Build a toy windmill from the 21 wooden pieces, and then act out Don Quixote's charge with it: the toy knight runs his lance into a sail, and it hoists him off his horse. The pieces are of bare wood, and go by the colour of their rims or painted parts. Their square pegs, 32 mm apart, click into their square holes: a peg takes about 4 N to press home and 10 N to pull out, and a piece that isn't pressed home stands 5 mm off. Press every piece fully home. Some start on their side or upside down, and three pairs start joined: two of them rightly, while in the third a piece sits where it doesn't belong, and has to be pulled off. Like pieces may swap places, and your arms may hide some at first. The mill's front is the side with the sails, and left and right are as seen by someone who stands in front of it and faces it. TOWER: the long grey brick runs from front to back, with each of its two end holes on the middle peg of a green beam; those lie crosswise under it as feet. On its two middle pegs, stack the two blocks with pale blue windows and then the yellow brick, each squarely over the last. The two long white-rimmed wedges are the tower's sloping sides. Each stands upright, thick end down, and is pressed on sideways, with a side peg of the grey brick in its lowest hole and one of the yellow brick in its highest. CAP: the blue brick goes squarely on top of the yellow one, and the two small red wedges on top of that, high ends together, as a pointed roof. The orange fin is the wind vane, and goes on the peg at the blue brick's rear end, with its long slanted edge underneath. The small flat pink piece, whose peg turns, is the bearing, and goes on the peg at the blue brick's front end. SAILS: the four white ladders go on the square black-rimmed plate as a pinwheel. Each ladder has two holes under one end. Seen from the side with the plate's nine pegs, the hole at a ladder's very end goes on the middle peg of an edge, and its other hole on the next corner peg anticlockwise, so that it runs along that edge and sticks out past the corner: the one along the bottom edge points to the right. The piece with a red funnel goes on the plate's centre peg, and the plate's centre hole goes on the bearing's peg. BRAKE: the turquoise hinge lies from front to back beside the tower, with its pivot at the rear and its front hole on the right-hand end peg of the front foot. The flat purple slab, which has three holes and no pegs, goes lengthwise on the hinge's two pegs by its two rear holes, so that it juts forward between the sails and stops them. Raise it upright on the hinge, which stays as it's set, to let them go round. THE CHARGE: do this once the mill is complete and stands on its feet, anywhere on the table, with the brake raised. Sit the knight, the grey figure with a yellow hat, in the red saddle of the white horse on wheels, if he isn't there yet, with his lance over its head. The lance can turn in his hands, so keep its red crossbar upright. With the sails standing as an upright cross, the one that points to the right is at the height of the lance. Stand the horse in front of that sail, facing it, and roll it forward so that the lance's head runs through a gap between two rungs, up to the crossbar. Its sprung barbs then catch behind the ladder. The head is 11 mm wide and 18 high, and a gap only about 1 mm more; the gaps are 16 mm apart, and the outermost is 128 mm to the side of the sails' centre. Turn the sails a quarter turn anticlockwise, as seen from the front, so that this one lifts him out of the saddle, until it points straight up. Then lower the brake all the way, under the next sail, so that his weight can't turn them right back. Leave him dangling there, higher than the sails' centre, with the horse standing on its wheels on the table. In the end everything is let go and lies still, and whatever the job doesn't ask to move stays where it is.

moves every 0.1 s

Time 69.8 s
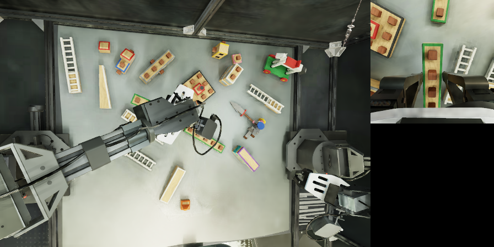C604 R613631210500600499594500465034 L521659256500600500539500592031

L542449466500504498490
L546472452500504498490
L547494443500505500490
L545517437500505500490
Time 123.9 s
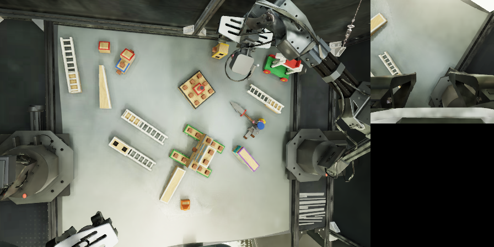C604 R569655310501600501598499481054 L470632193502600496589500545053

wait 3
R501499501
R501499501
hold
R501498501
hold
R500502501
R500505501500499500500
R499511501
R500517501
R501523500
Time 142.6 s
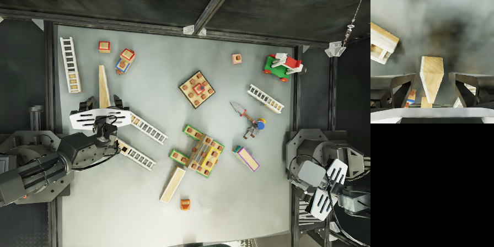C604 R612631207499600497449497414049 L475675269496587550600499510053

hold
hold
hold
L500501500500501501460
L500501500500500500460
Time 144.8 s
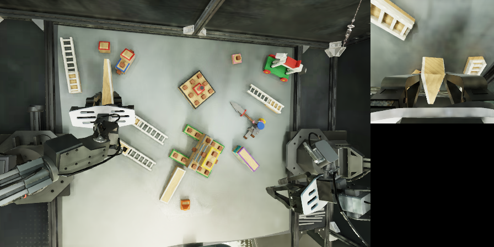C604 R581618209462592491408461493049 L481661271503585552600494503028

R433477514478547519500 L557451494503518481490
R439480516478541518500 L568457485502524477490
R445484515480535516500 L573463479501526474490
R458488513485525512500 L574468469500528473490
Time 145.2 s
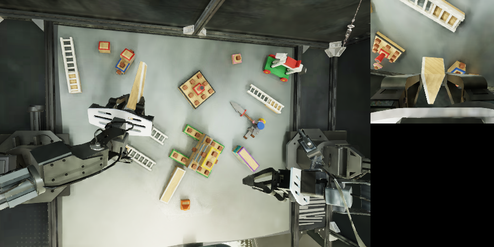C604 R561613215441580493427451548049 L502649266538579548593470477028

R469490509489516509500 L573470462500529473490
R484493505494508506500 L568472452499531474490
R492494503498503503500 L562474445497531475490
R497496501 L554475438495531476490
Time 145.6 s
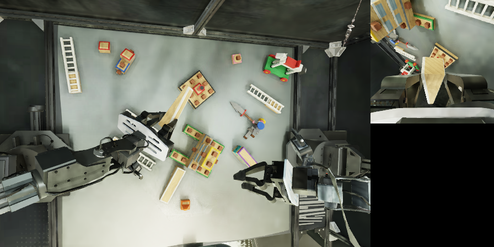C604 R555612216436577494436451559049 L525640250573563526566444449028

R498496500 L547476434494531476490
R499496501 L540473430494530476490
R499496500 L534470429493529476490
R499497500 L527469435493525479490
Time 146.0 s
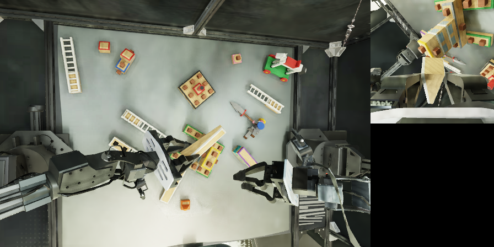C604 R555612216436576494436451559049 L538632227591540494528428436028

L521469443494522481490
L516472458496516485490
L513475471497511487490
L509482484498506492490
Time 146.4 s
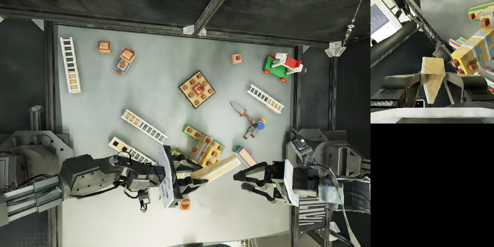C604 R555611216436576494436451559049 L542626215593527477506423436028

L506486491499503495490
L505489495499501497490
L504490496
L504489496499501497490
L504490497
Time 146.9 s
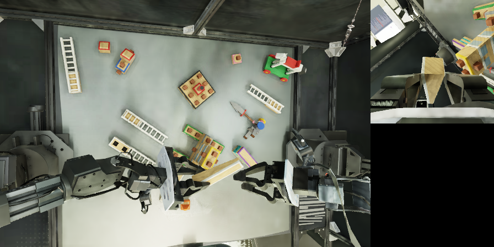C604 R555611216436576494436451559049 L543625213594525475503423436028

L503492497
L502494498
L501497499
hold
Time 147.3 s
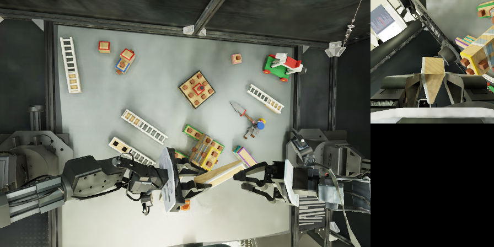C604 R555611216436576494436451559049 L543623213594523474502423437028

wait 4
R499501501
R497504500
R493507501501501499500
R491510501
R489512501502501499500
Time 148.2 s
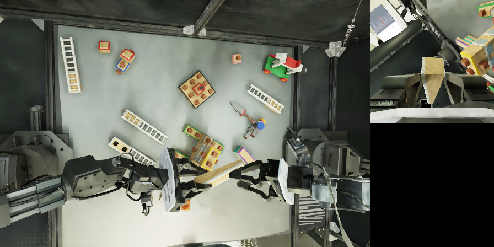C604 R553613217436577496437451560049 L543623213594523474501422437028

R488513500
R488514498
R489513497
R490512497
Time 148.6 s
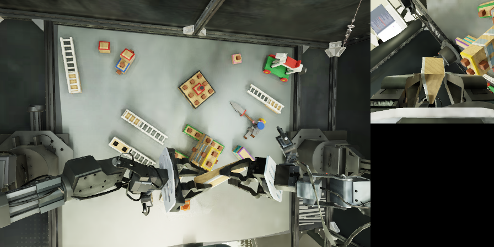C604 R549618218436577497437450560049 L543623213594523474501422437028

R492511496
R494508496
R496507496
R498504497
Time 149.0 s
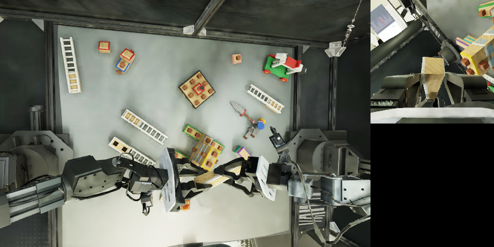C604 R546620218436577497437450560049 L543623213594523474501422437028

R499503496
R500502496
R500502496
R500501496
R500501496
R500501497
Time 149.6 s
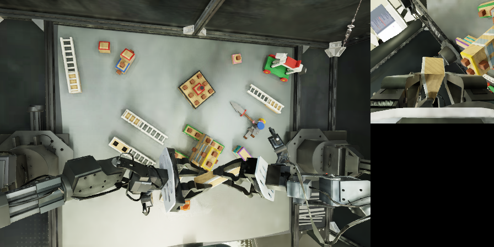C604 R546621217436577497437450559049 L543623213594523474501422437028

hold
hold
hold
R501501500500500500460
R501500500500500500460
